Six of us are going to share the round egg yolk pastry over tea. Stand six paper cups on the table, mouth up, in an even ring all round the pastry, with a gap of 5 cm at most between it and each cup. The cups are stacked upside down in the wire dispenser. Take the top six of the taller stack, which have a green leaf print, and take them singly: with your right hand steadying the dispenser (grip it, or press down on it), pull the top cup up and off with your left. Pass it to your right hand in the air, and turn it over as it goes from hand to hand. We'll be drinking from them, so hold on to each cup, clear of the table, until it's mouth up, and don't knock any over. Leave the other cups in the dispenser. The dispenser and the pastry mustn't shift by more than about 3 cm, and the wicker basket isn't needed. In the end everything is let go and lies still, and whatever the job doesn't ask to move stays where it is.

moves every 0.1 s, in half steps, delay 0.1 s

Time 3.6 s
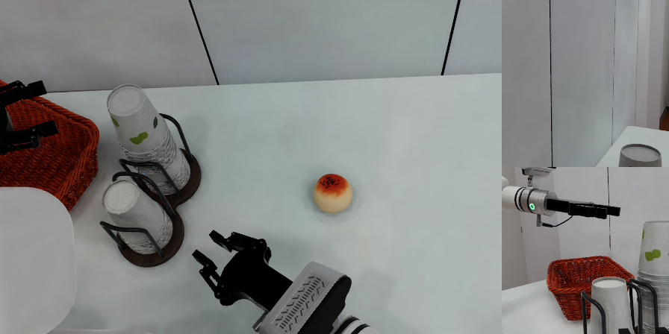C560 R458666315424521561563502578026e529617221 L413639355590520538539501408062e349608274

R477516491498494496500 L512508497497508508500
R480510495500494498500 L512506497497508508500
R484510501 L512508497497508510500
R484508501500496498500 L512506499497508510500
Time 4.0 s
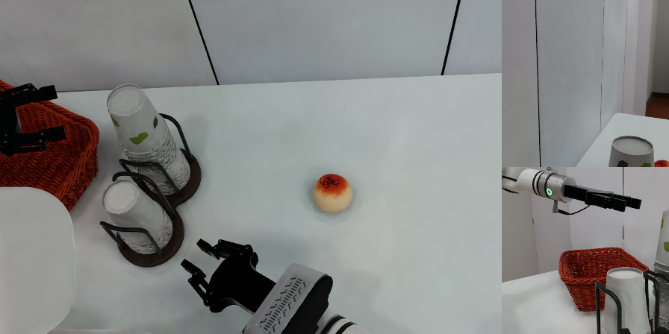C560 R454669314422524557559501581026e530618224 L416641354591527531532501405062e349606278

R484506499e509502511 L510506499499506508500
R488504501500498498500 L510506499498506506500
R490506501500498498500 L510506499496506506500
R490506501500496498500 L510506499496506506500
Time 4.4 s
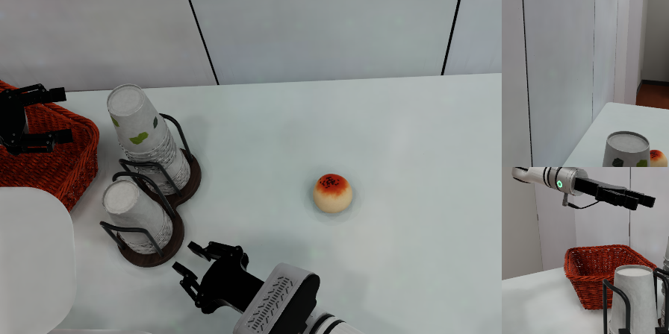C560 R451671314421525556558500582026e531619226 L417642354591532528529500404062e348604280

R492504499 L506504500498504504500
hold
hold
hold
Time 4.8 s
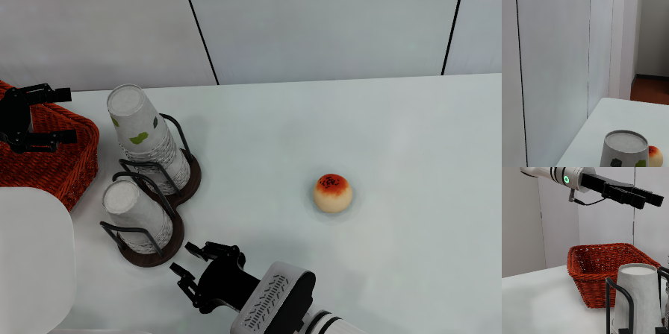C560 R450671314420526555557500582026e530620228 L419643354591534525527500404062e349604282

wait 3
R479508515 L520510505
R460516531 L543518511
R452514535 L557518514
R460510531 L555510514
R468508524 L547506513
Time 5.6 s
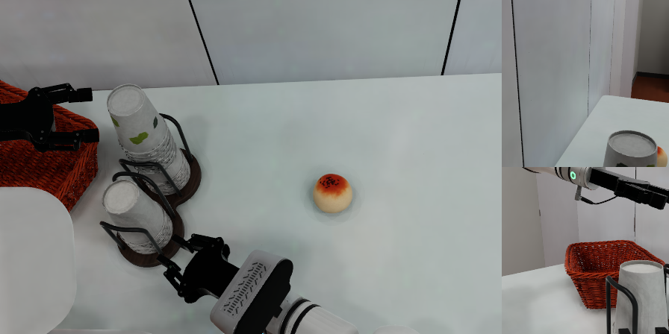C560 R444675319420526554556500583026e527622232 L426646356590535525527499404062e352605284

R475504522e496508528 L539504509
R483504515e504504524 L528504506
R487504513 L522502505
R489506511 L520500505
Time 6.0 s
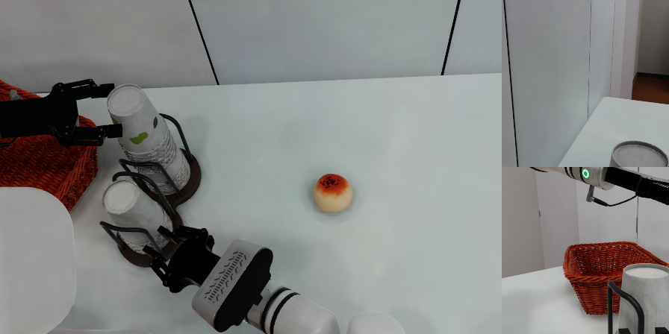C560 R439676322420526555556500583026e525624237 L432647358590534525527500404062e355607286

R487500509 L518500505
R489502509 L518498503
R491502509 L516500503
R491502509e503502516 L516500503
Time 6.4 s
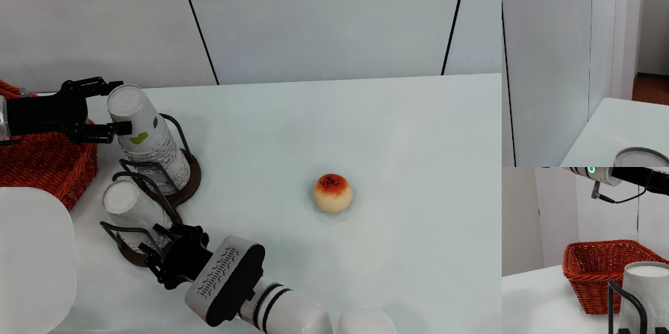C560 R436677324420526554556500583026e524625240 L435647359591534525527500404062e356607287

R493502509e505500516 L516500503
R496502504 L510498501
L506498500
hold
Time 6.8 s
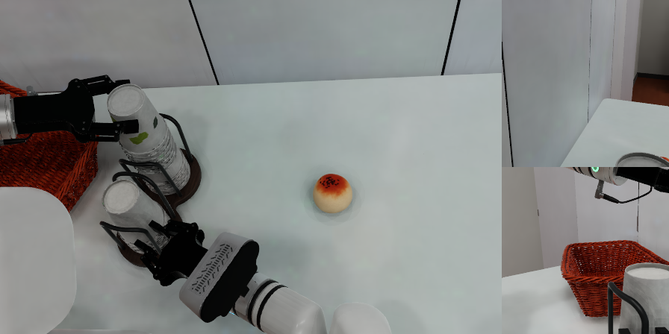C560 R435677325420526555556500583026e524625242 L437648359591534525527500404062e357608287

hold
hold
R500500502500500498474 L504500500500500500460
R498500502500500500474 L504500500500500500460
R500498502500498500486 L502500500500500500460
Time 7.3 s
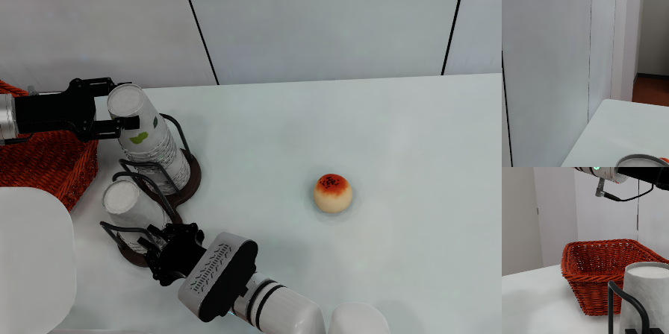C560 R435677325420526555557500582010e524625242 L437647359591534525527500404050e357608287

R500500500500498500495 L500500500500500500460
R500500500500500500495 L500500500500500500460
R500500500500500500495
hold
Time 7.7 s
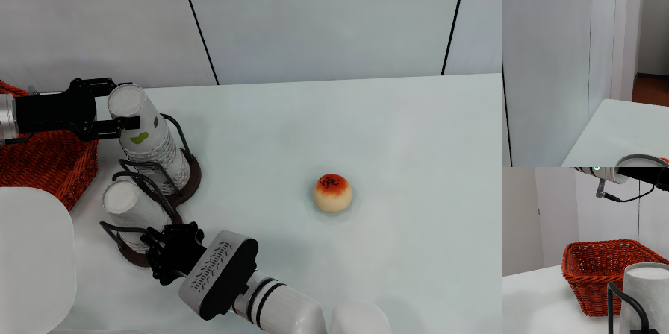C560 R435677325420526554556500583006e524625242 L437647359591534525527500404050e357608287

L500480500
L500462500
L496434502
L494416502
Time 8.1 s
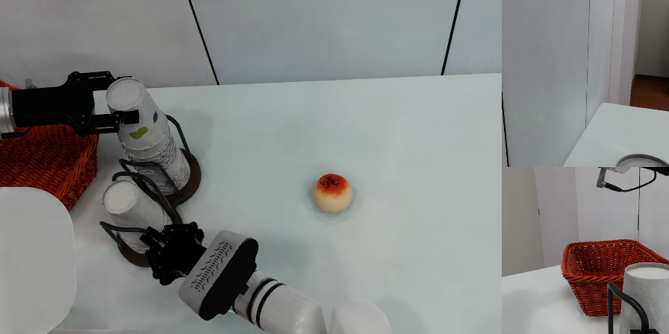C560 R435677325420526554556500583006e524625242 L438642359591534524526499404050e355606287

L494402504
L492402505
L494440504
L496480502
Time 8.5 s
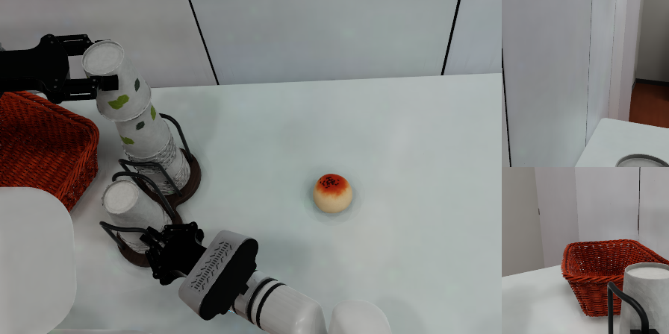C560 R435677325420526554556500583006e524625242 L438623359591534525527500404050e349600287

hold
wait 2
R502500500500500500528 L498502500476492494490
R502498498500500500528 L498500500449482487490
R523490484502500502521 L498498502431474483490
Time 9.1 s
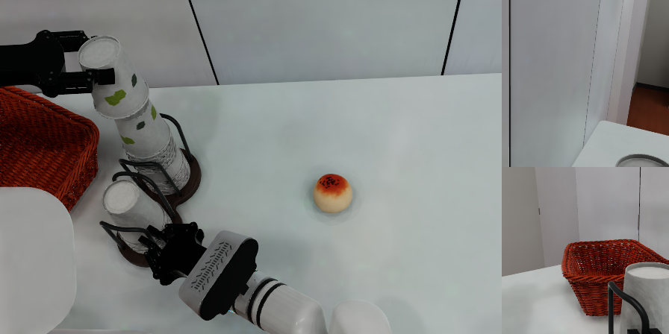C560 R435677325420526554556500583020e525625242 L438623359591534524531486406050e348598288

R542484473502502504505 L498496504420468479490
R555470482501504508500 L500496502428472479490
R550450497503502516500e537484485 L500496502439476482490
R542446505505502518500 L500498502447478486490
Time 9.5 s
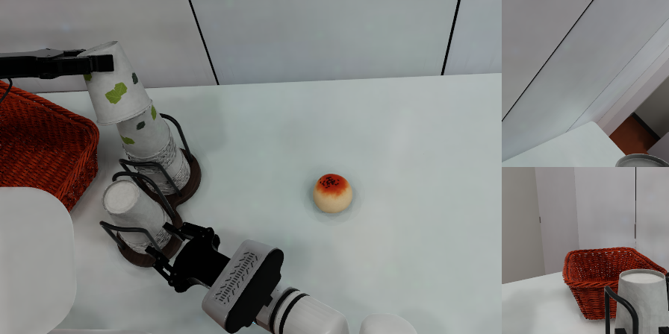C560 R442672322419521555556501583032e529623238 L438623359591534524542436436050e346595288

R531448518505502516500 L498496504449480485490
R522442529505502516500 L500496502445480484490
R516434533505502518500 L498498502445478486490
R514434533505502518500 L500496502445478486490
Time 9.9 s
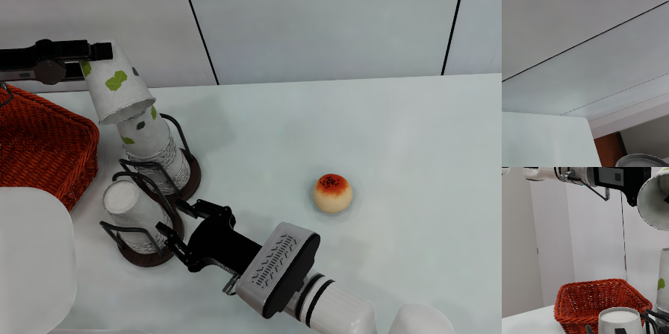C560 R449658326418508557557506582033e533622239 L438624359591535525540410480050e345592289

R514434535505502518500 L500496502445478484490
R514434535505502518500 L500496504445478484490
R514432533507502518500 L498496504445478486490
R516432533507502518500 L498496504445480486490
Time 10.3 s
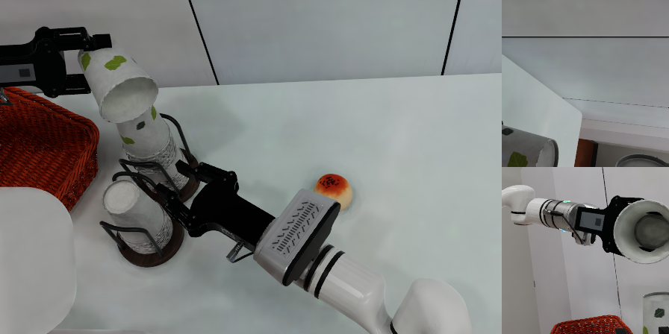C560 R452645333419496558557510581033e534622242 L438623359591535525528408526050e343589289

R516434535505502518500 L498496504447480486490
R514436535505500518500 L500496504445478484490
R514436533505500518500 L500496502445478484490
R516434533505502518500 L500496502445478486490
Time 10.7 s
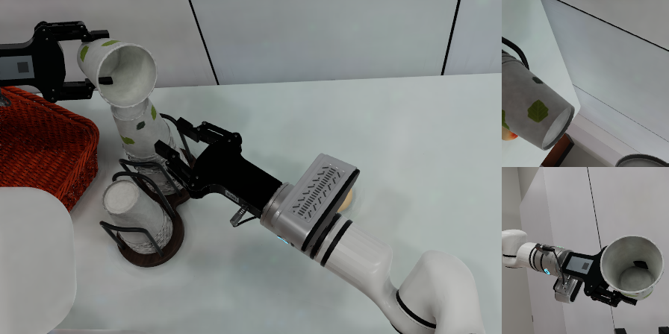C560 R455634340420485558557513581033e535622246 L438623359591534524514422560050e343586290

R516434533505502518500 L500496502469488492490
R514434535505502518500 L500494504494498498490
R512434535505502518500 L500496502
R497446540505502518500
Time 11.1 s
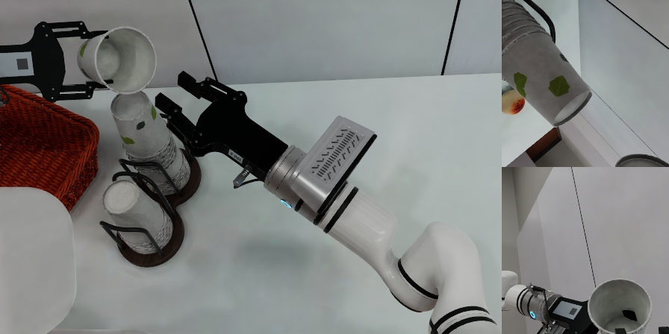C560 R458621347423474558556517581033e534622251 L438623359591535524505434575050e342584291

R483460541505500516500
R474470536505500512500e479502544
R480474529503500510500
R487486517500500506500
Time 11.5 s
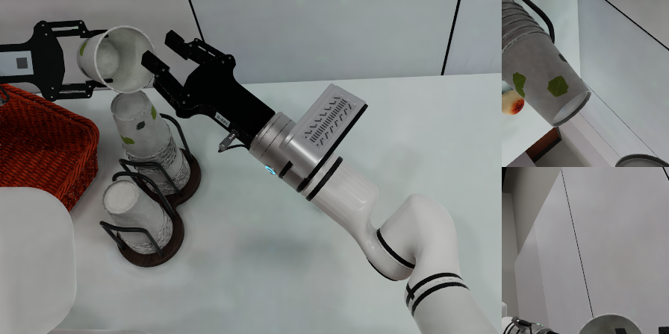C560 R455613354426465558555519581033e530623258 L437623359591535524505434575050e342584291

R487494513
R485500513
R485500513
R489500511
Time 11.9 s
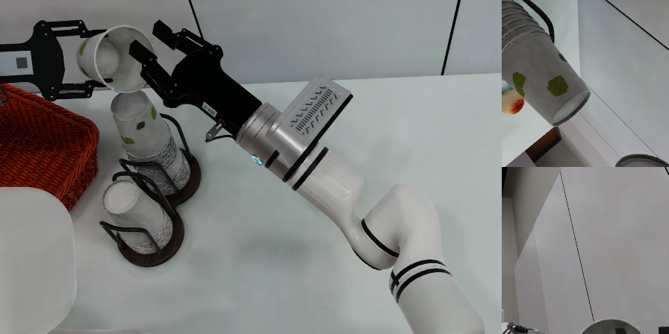C560 R452612357427464558554520582033e528623262 L437623359591535524505434575050e342584291

R491500511e503494518
R491500511e505494518
R493500513
R493502511
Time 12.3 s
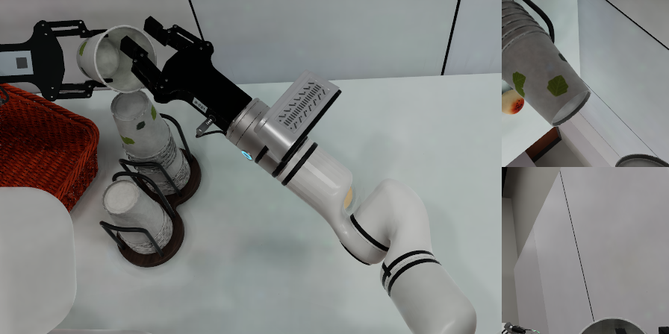C560 R450612358427463558554520582033e528622265 L438623359591535524505434575050e342584291

R494502506
R498500504
hold
hold
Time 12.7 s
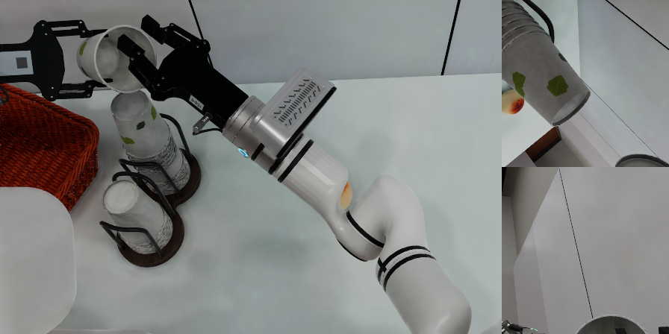C560 R449613359427463558554520581033e527622266 L438623359591535524505434575050e342584291

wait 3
R502504500500500500467
R502508498500500500467
R500506498500500500480
hold
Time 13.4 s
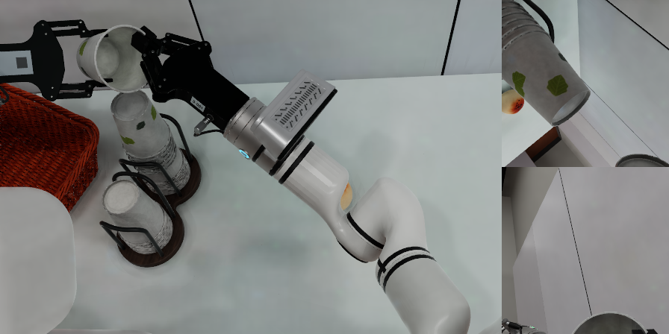C560 R449614359427463558555520581004e527622266 L438623359591535524505434575050e342584291

hold
hold
R500500500 L500500500502500500514
R502500498 L498498500502500500514
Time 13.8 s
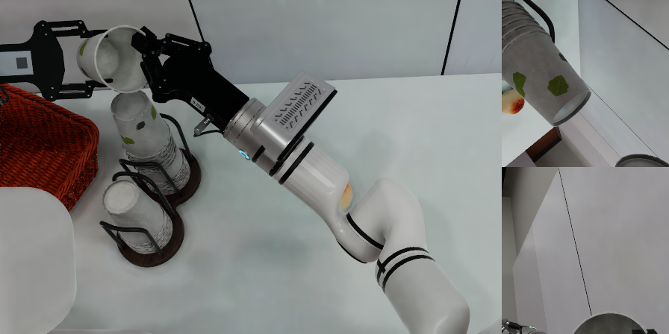C560 R449614359427463558555520581004e527622266 L437623359591535524505434575050e342584291

R519492491 L471488492500500500512
R537482480500496500498 L445480484
R537488483e544486491 L445484490
R545508479501488490498 L447488489
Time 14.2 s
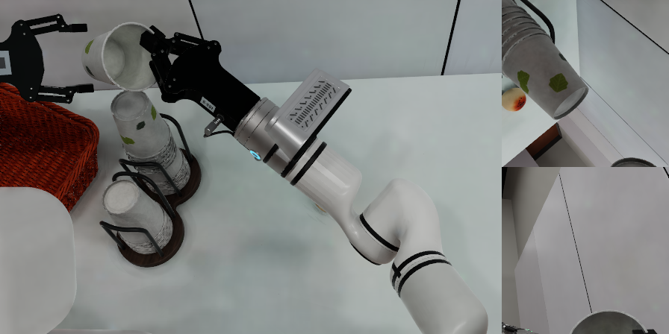C560 R453612357427463557554521582003e531621264 L432620357591534524506434574062e339582288

R556520472503478484498 L443482486
R561520478505480484498 L443484488
R545532479503482482498 L470494494529508508500
R537550478501484478498 L490500499555520514500
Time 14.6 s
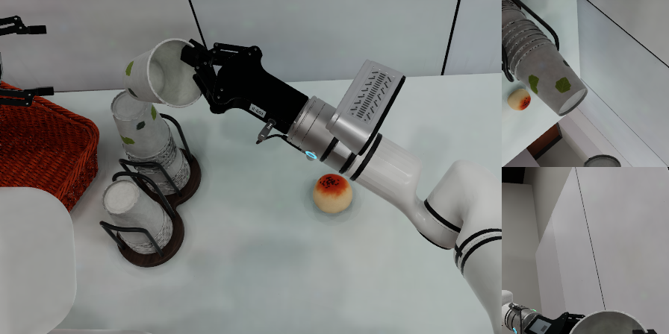C560 R463616353417470548545515588003e541615268 L422617355591535524507430571062e336579284

R537554482501486478498 L500502498559522516500
R535556482498486476498 L500504498561524516500
R533558482496488474498 L500504498565526518500
R531552484496492476498 L500504498557522516500
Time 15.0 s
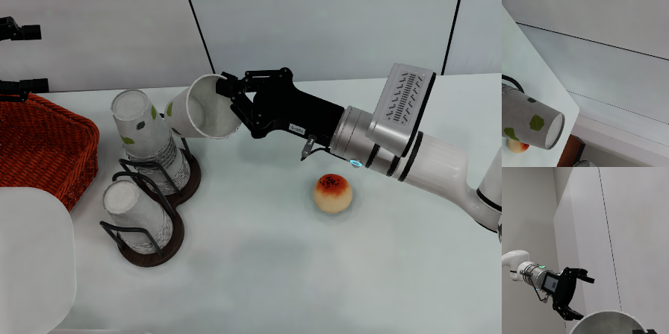C560 R471627349410484540539510592003e545609273 L421616355591534524527408530062e337582283

R527556486492494474498 L500504498563522518500
R527564486490496471498 L500504498573528519500
R522550493494498476498 L502504498555522514500
R520552493490500475498 L500506498559522516500
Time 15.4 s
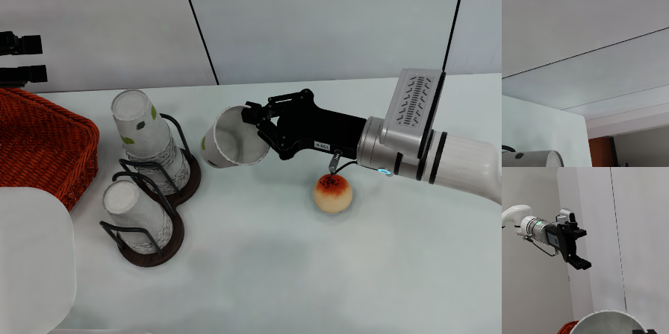C560 R476639347407503537537508593003e550605273 L421616355591534525540411479062e338586282

R517564491486500469498 L500504498582530523500
R516546495492500476498 L502504498551520515500
R514544497490502477498e517488485 L502504498551522515500
R510556493486504471498e523482484 L502502498580532523500
